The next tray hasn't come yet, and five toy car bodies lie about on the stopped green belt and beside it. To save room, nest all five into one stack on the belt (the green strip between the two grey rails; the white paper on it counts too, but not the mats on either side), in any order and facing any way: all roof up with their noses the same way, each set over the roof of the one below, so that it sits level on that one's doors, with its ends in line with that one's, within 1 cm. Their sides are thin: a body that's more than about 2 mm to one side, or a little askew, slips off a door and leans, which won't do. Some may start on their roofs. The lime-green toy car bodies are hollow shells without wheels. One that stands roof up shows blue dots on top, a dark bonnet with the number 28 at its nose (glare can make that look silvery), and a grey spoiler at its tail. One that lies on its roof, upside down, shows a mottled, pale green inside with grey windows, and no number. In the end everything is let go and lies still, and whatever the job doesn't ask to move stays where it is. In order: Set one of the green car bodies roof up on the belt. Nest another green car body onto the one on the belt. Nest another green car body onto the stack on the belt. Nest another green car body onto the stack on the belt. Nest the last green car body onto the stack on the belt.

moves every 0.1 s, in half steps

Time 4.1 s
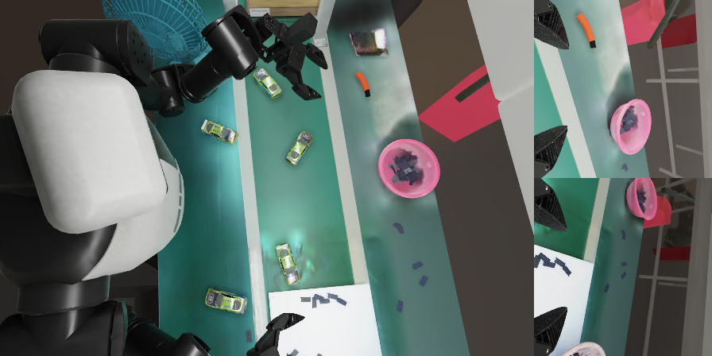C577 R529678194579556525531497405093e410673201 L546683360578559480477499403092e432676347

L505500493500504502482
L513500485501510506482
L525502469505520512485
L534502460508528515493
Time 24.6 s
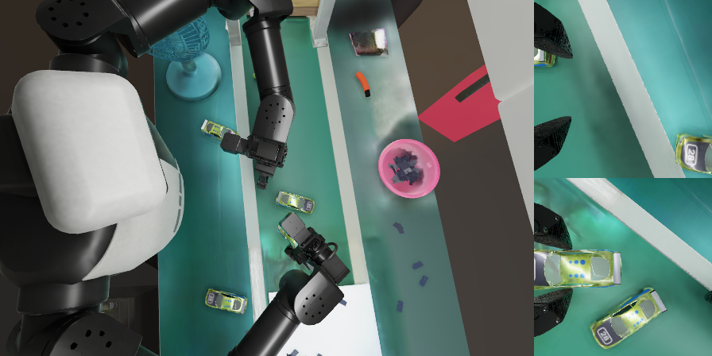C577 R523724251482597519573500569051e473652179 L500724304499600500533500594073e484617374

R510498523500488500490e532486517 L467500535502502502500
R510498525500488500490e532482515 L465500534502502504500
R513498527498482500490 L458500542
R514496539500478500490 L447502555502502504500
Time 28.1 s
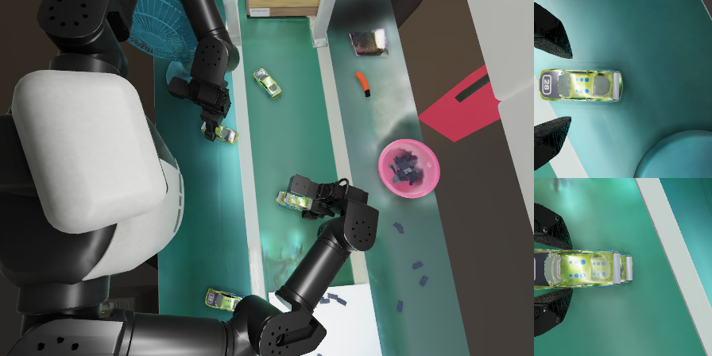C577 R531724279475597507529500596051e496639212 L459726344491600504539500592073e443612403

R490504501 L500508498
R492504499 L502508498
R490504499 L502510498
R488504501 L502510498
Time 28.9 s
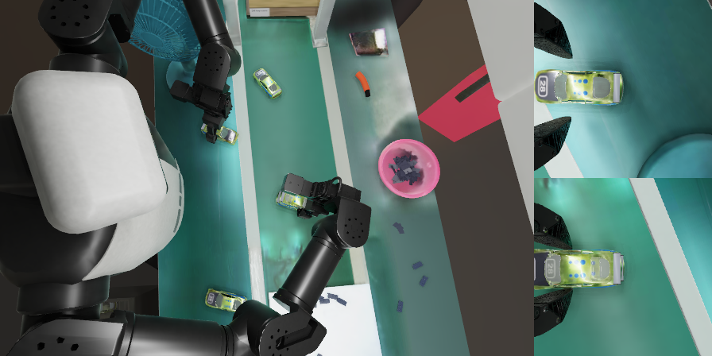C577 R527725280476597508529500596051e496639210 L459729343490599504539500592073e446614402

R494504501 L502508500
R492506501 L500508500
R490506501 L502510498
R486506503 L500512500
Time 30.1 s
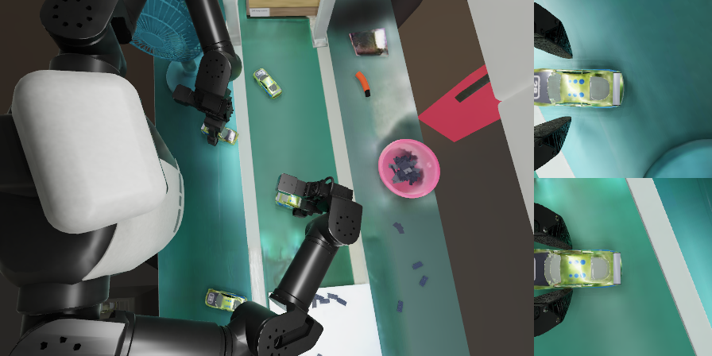C577 R524729281476597508528499596051e495641209 L459734343490599504539500592073e449615400

R498510500 L500508502500500500491
R498508500 L500506500500500500491
R498504500 L500504500500500500492
R496502500
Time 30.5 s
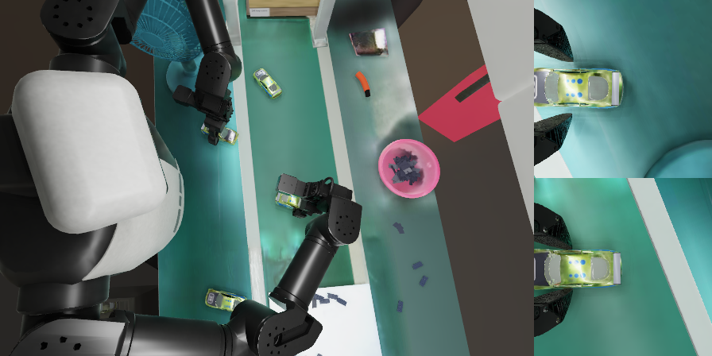C577 R524730281476597508528499596051e495641210 L459735343490599504539500592065e449616400

hold
hold
hold
hold
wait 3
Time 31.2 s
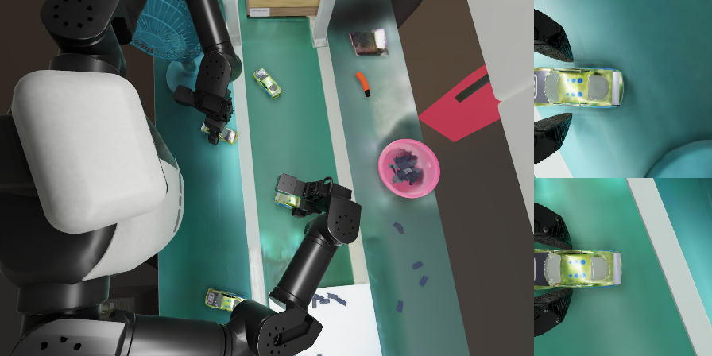C577 R524730281476597508528499596051e495641210 L459735343490599504539500592065e449616400

R500500498500500500514 L502500500500500500460
R500500498500500500512 L502500500500500500460
R502502498500502500509 L500498500500500500460
L500498500500500500460
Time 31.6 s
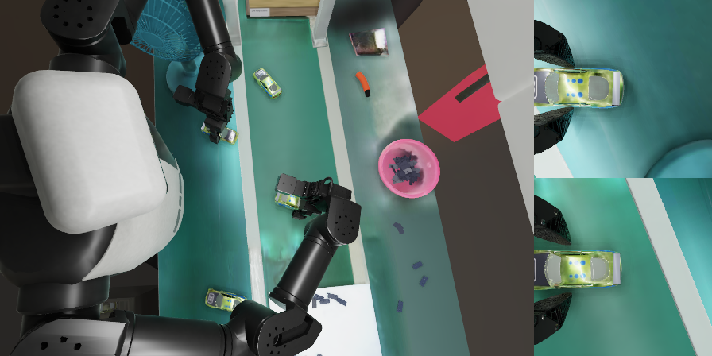C577 R524730281476597508529499596062e495641210 L459735343490599504539500592051e449616400

L500500500500500500460
L500500498500500500460
hold
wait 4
R500482500500500500512 L500482500
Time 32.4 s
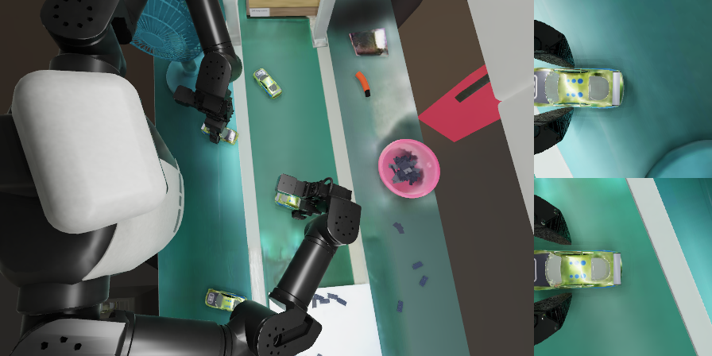C577 R524730281476597508529499596064e494641208 L459735343490599504539500592051e449616400

R500466500500500500512 L500466500
R486446481500498496509 L523446484
R472436461499498494500 L541432468500498500490
R463462447499496492500 L558452456
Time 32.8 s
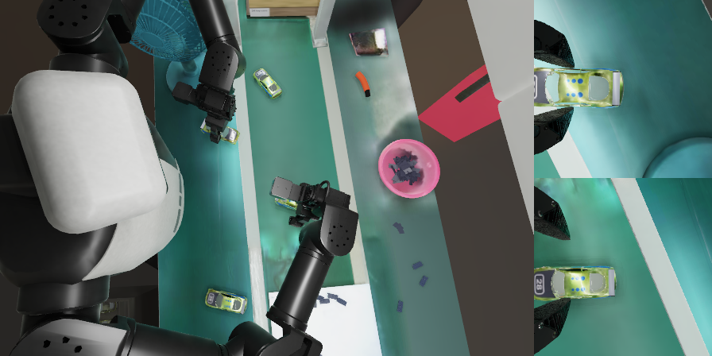C577 R520720275479598507529500596074e493639198 L462724338488599504538500592051e451613400

R459490446497496490500 L562480454500498496490
R452504442497496492500 L560492454
R464504461 L541496472
R466504461497498494500 L543494470
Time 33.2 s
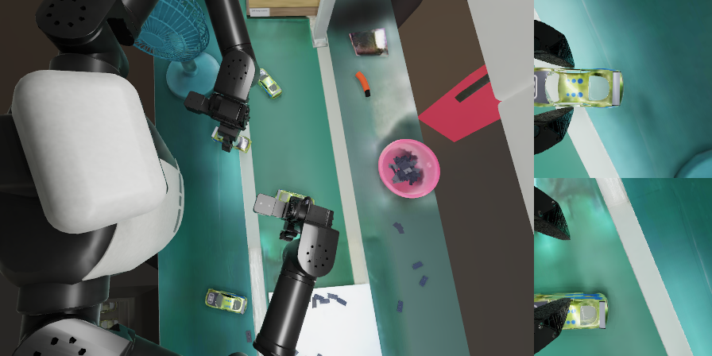C577 R514720265485599505528499596074e488639185 L472722330489599504537500593051e462613395

R461504452497498490500 L548494461500498500490
R450506441497496492500 L562492452500498498490
R466504461 L543494470
R466504463498498496500 L543494470500498496490
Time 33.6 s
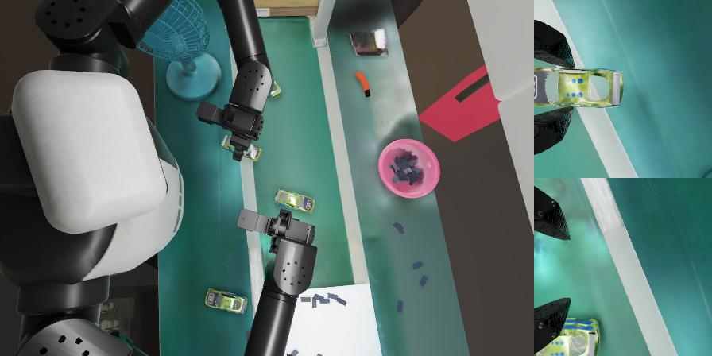C577 R507721256489599503527500596074e483638176 L480721323489599504536500593051e470614389

R461504452497498492500 L548494461
R450506441497498492500 L560492452502498498490
R464504461 L543494470
R464504461498498496500 L543494470
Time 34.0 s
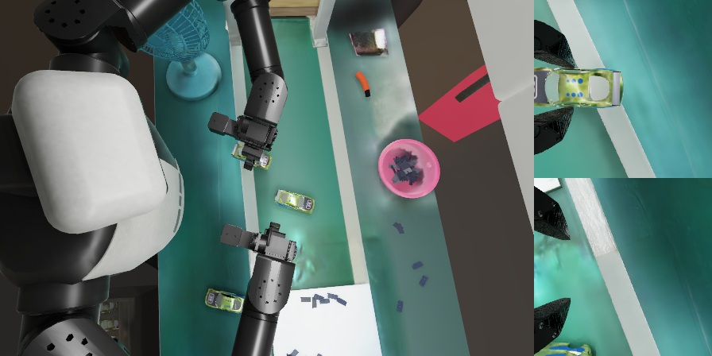C577 R500721245496600501526500597074e475636165 L489720315490599504535500594051e479613381

R461504450497498492500 L548494461500498500490
R450506441497498492500 L561492450
R464504461 L543496468500498498490
R464504461500498496500 L541498468
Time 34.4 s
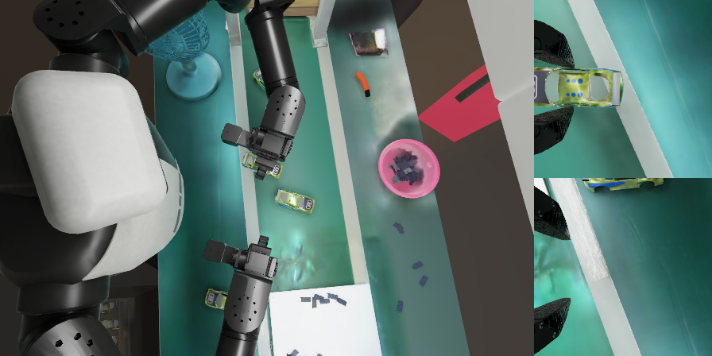C577 R494722235502600500525499597074e467632157 L498719307490599504533500594051e486613373

R461504452499498492500 L548498459500496500490
R450508441495498494500 L557498450
R464504461 L541498468
R464504461498498496500 L539498468
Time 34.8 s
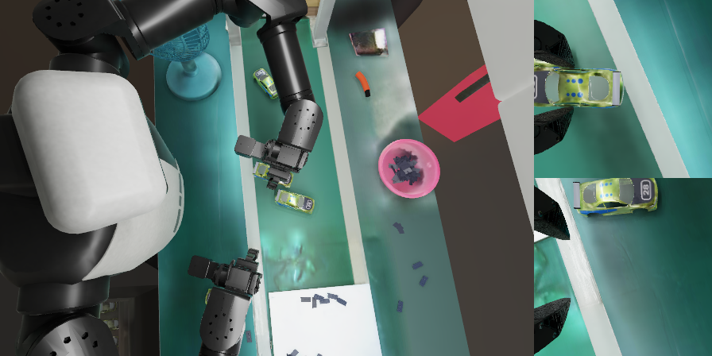C577 R487723226507600498524500597074e458627150 L507718299489599504532500595051e491614364

R461504452499498492500 L548500459500498500490
R446506441497498494500 L557498450
R462504460 L539500468500498498490
R462504461498500496500 L539500466500496498490
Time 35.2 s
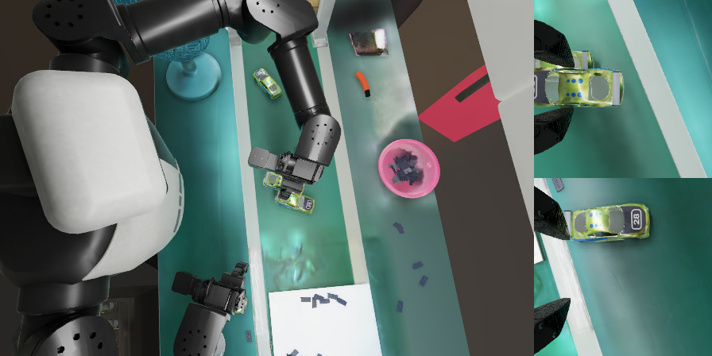C577 R481723216513599497523500597074e448620144 L516718292490599504531499595051e496614354

R463504455499498492500 L542502462
R455506452498498496500 L544498460
R464504461 L537500470
R474504478498500498500 L526500479
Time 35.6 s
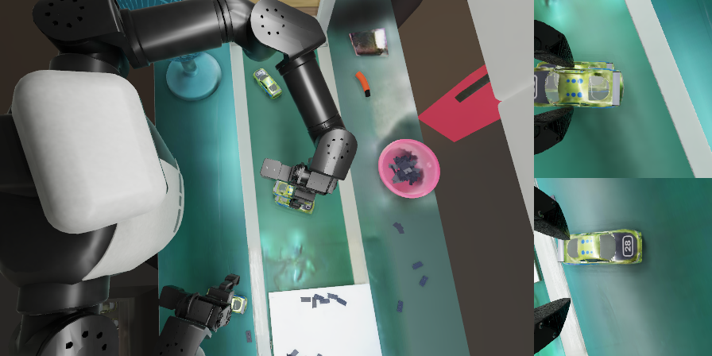C577 R475724207517598496522500597074e440613141 L523718285490599504530499595051e498615345

R480502482 L521502484500498500490
R478502484 L519504484
R482502482500500498500 L517504486
R485502487 L513502489
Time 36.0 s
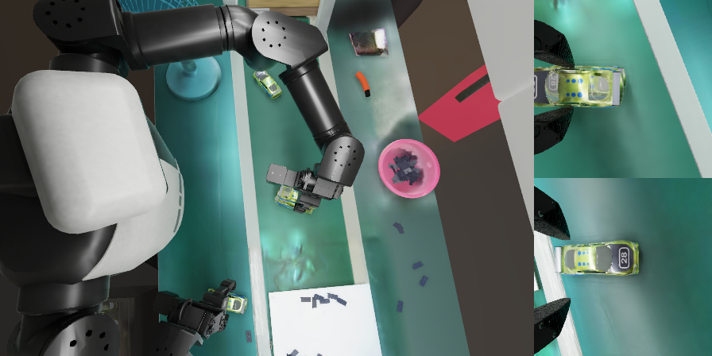C577 R472724204519598496522500597074e437610141 L526719282490599504529499596051e499616340

R483502490 L511502491e497516490
R489502491 L509502491e497518492
R489502491500498500500 L509502489498498500490
R489502491 L511502491
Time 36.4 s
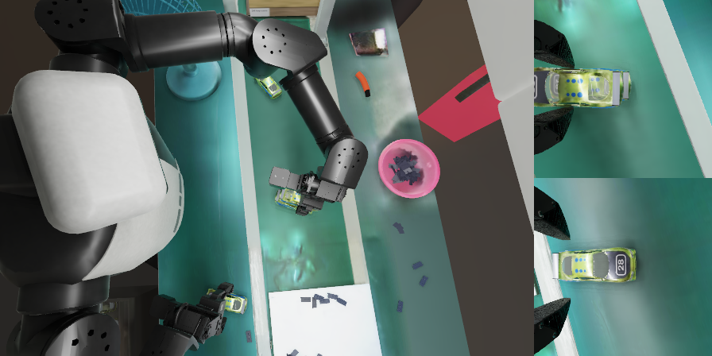C577 R471725202520598496522500598074e436608140 L528719280490599503529500596051e499618338

R487502491498500500500 L511502493
R490500497 L508502497
R492500501
R496500500
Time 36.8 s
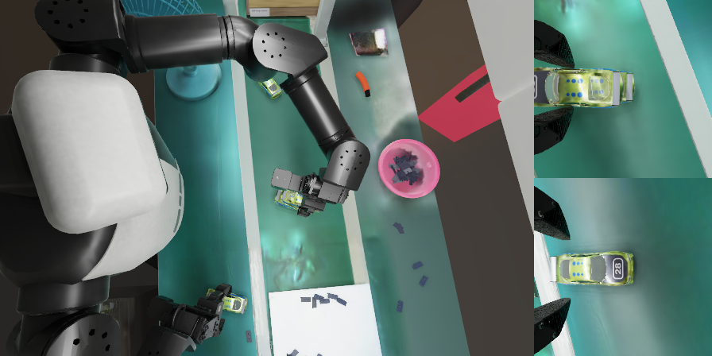C577 R470725201520598495522500598074e435607140 L529720279490599503529500596051e499618336

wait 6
R500504500 L496500500
R500510500 L492500501
R500512500 L490502501
R498514502 L490502503
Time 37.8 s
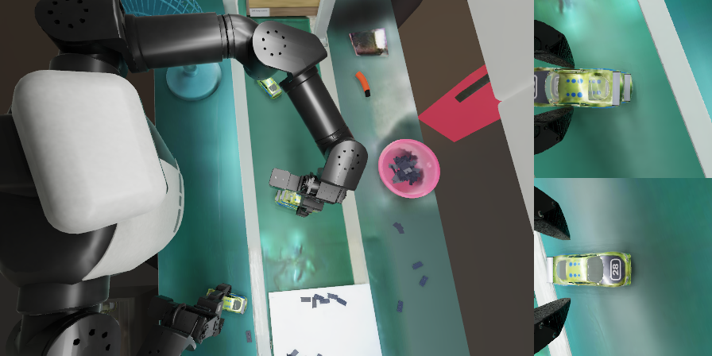C577 R469726201520598495522501598074e436608140 L528720279490599503529500596051e499619338

R500514502 L490502503
R500512502 L490502503
R500512500 L490504503e495516513
R500514500 L492506503e493518513
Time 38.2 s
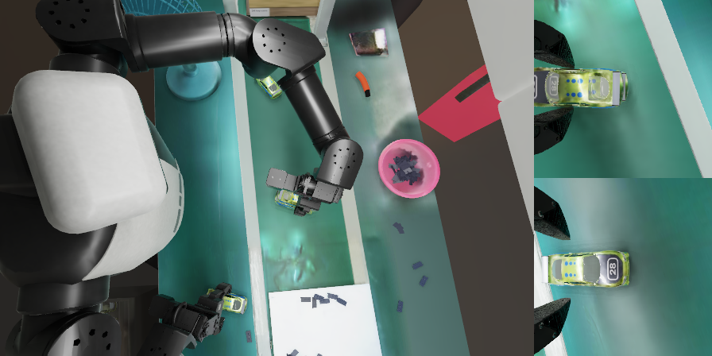C577 R469728201520598495522501598074e436610141 L526721280490599504529499596051e498620339

R500514500 L490506499
R500512502 L492506501
R500512502 L494506503
R500512502 L494506503
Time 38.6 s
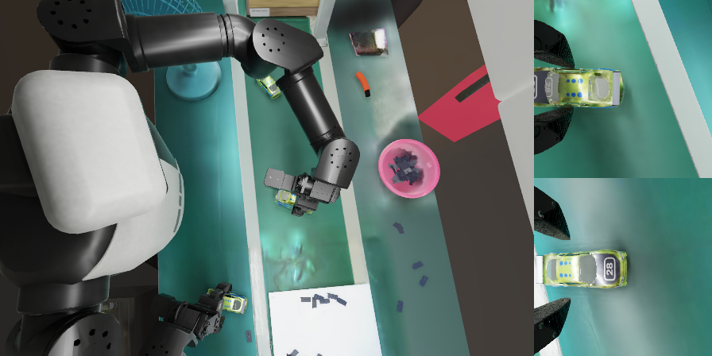C577 R469731201520598495522501598074e437612141 L524722280490599503529500596051e498622341

R502512500 L494508503500498500506
R502514500 L494510503
R500514500 L494510503
R500512502 L496510502500500500507
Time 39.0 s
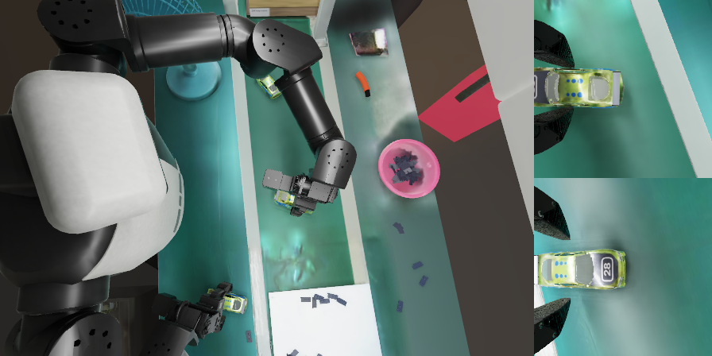C577 R469733201520598495522501598074e438613141 L524723280490599503528500596051e497622341

R500512502 L498512502
R502510502 L500508502
R500508500502500498490 L500506502500500500509e496516500
R500508500502500498490 L500504502e496516500
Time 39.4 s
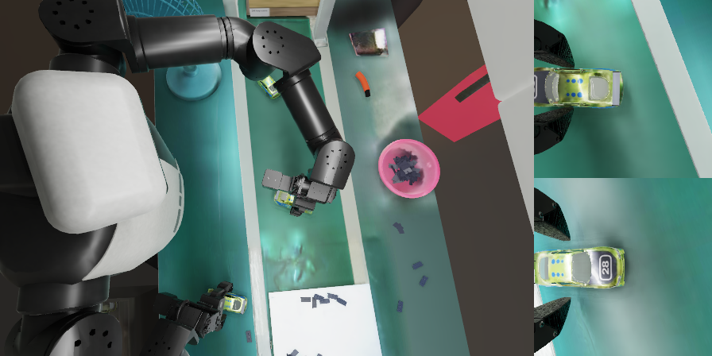C577 R469734201521598496522500598070e438614141 L523725280490599503529500596051e497624341

R498506498500500500492 L498504500
hold
hold
hold
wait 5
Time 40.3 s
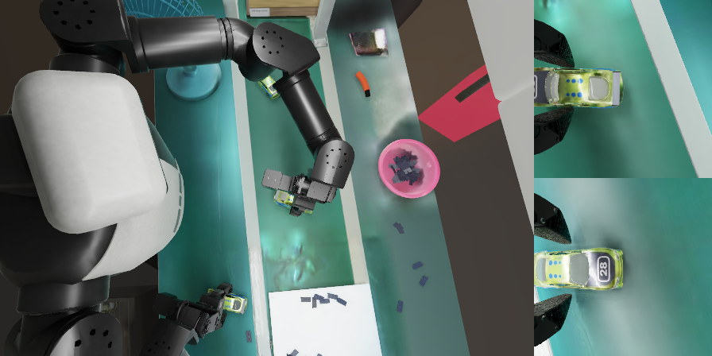C577 R469735201521598496522500598064e439614141 L523725280490599503528500596051e496625341

R500500500500500500460 L500500500500500500514
R500500500500500500460 L500500500500500500513
R500500500500500500460 L500500500500500500510
R500500500500500500460
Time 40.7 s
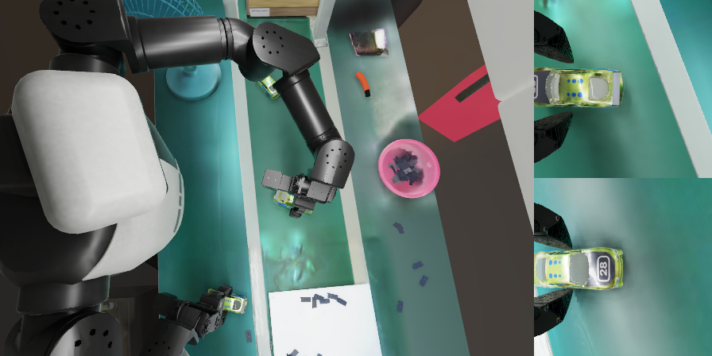C577 R469735201521598496522500598051e439614141 L523725280490599503528500596063e496625341

R500500500500500500460
R500500500500500500460
hold
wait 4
R500482500 L500482500502500500511
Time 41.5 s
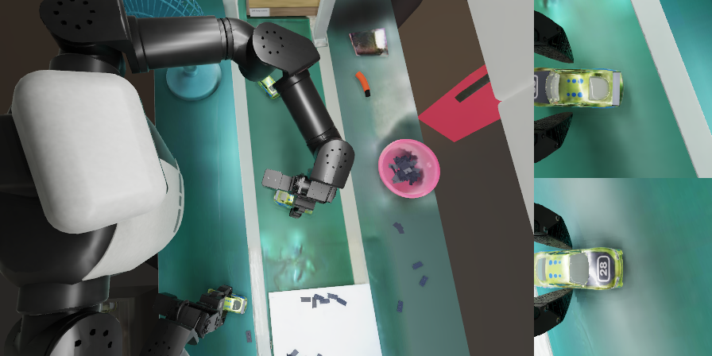C577 R469735201521598496522500598051e438614141 L523725280490599503528500596064e496624342

R500466500 L500466500502500500511
R507444509500490500490 L497446512498490500509
R514430519500480500490 L495438529498480500500
R527450530500470498490 L493464549500470498500
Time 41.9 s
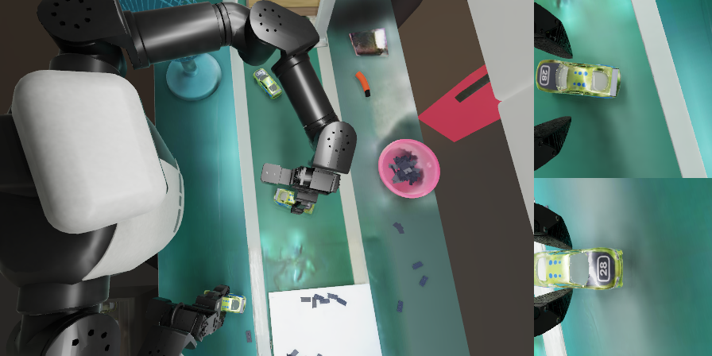C577 R469725204519598497512500599051e436608140 L523715285490599503518499598073e495621351

R532478535500464496490 L487490555498466498500
R530490539502462498490 L478504564498464500500
R530490537500462498490 L480506564500462500500
R532490537500462498490 L480506560500462502500
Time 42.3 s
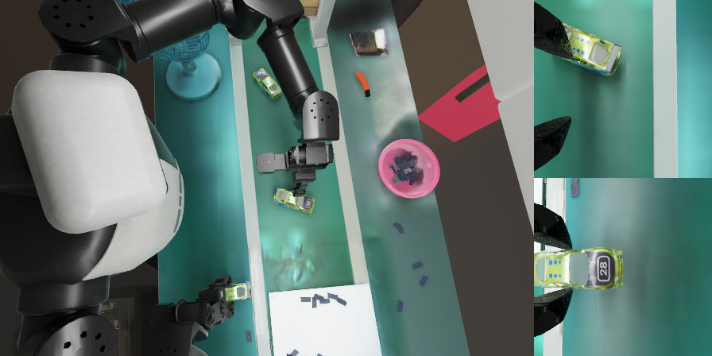C577 R474722212519598503483500599051e441611141 L521716298491600500490499599073e488621367

R530490537500462498490 L480504558498462502500
R532490537502462498490 L480504560498462500500
R530490539502462498490 L480506560500464500500
R532490537500462496490 L482506558500464500500
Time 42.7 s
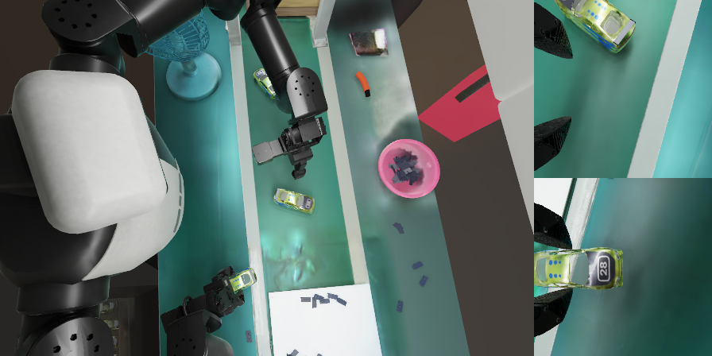C577 R478721219518598509456500590051e448616144 L518717311492600497463499593073e479621380

R530490539500462498490 L481506556498464500500
R530490539502462498490 L482506558498464500500
R532490539502462498490 L482506558500464500500
R530490537500460498490e545532526 L483506556500464500500
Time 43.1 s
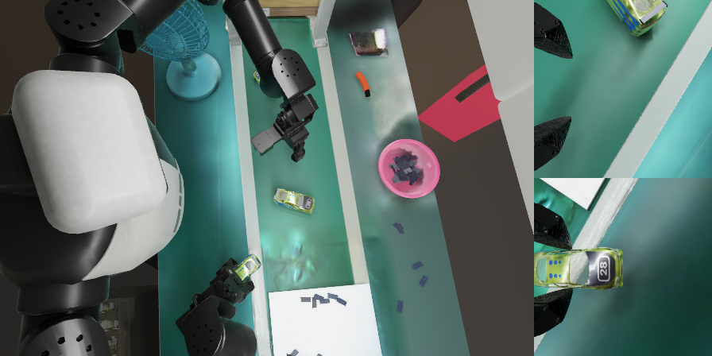C577 R482720227514598514432499573051e458621148 L515718323493600495439500579073e469621389

R530490539500460498490e545532530 L483506554500464500500
R528492541502462498490 L483506556500464500500
R528490539502462498490 L483504554500464500500
R530488537500462498490 L483506556500466500500
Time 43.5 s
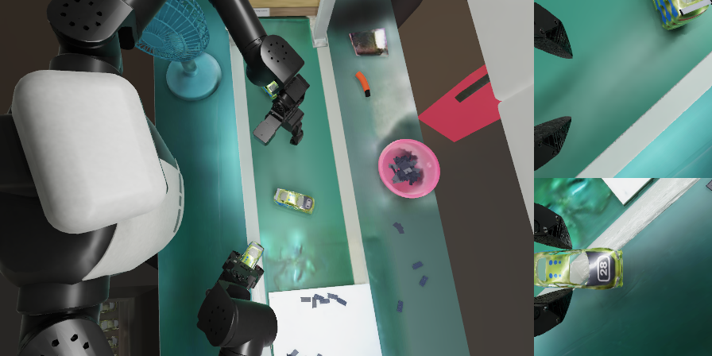C577 R486718235509598518414499550051e468626155 L512719335495600494420500561073e460619395

R530490539500462498490 L483506554500466500500
R530490539500462498490 L483506556500466500500
R528490537500462498490 L485504552500466500500
R528488537502462496490 L485506554500466500500
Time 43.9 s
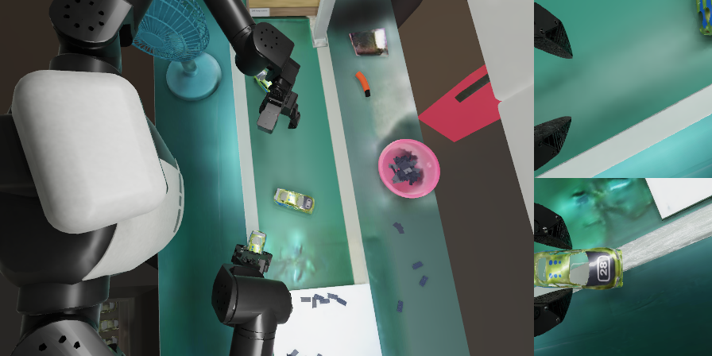C577 R491717243504598520403499524051e478627163 L510721347497600494408500539073e451617399

R526488538502462498490 L487506552500468500500
R522490536500460498490e552460535 L487506553500468500500
R522492536498460498490e556446537 L487504552500468500500
R523492530498460498490 L487504552500468500500
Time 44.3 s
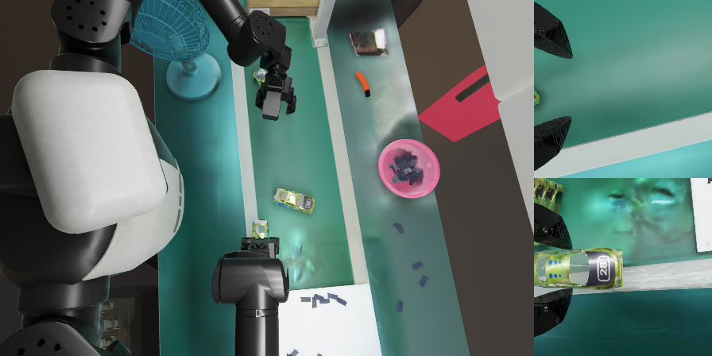C577 R495715251498598522400499495051e487621170 L507722358499600493401500515073e445615401

R525492532498460498490 L489504549500468500500
R523492530498460498490 L487504550500468500500
R523492532500460498490 L489506549500468500500
R525494528498462498490 L489506551502470502500
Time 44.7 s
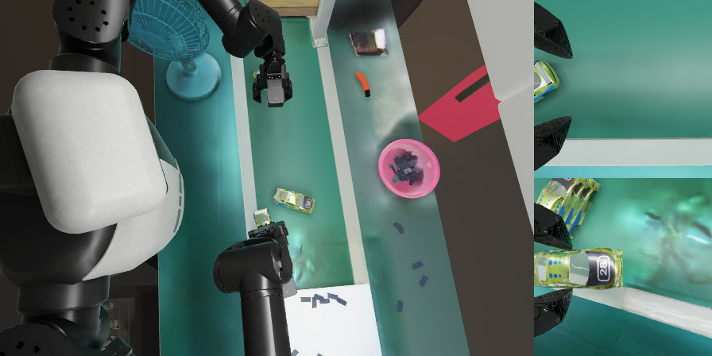C577 R499714259492597521406499466051e495612177 L505723368500600493400500492073e440613403

R527496528498462496490 L489504551502470502500
R527494530498462496490 L491504549500470500500
R525494528498462498490 L491504549500470500500
R527496532498462498490 L491504547502472500500
